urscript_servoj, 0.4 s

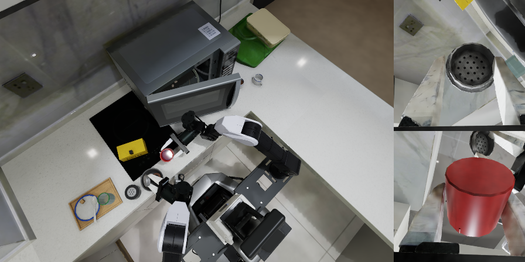R joints 27 141 -72 -48 62 147, 389 40 114, -1 99 -17, -97 -5 -25, 56. L joints -49 131 -27 -73 63 101, 356 172 79, 93 31 -19, -34 60 -73, 47. Camera 164 69 926, 26 -23 -94, -66 -75 0
servoj([0.4669, 2.4657, -1.2489, -0.8365, 1.0774, 2.5608]) # right
rq_move(113) # right
servoj([-0.8609, 2.2821, -0.4633, -1.2671, 1.1067, 1.7652]) # left
rq_move(135) # left

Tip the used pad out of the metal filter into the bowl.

servoj([0.4631, 2.4645, -1.2438, -0.8406, 1.0743, 2.5620]) # right
rq_move(214) # right
servoj([-0.8828, 2.1903, -0.4844, -1.1227, 1.0581, 1.4534]) # left
rq_move(247) # left
